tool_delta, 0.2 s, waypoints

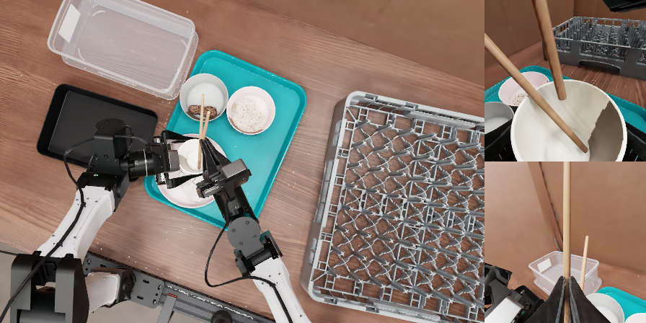R -73 771 77, -41 -10 90, 87 24 43, 6. L -106 894 60, 95 27 12, 13 -1 -99, 75. Camera 1034, 0 100 6, 100 0 0

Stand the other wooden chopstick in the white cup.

R483505490499503498496 L500500500500500500495
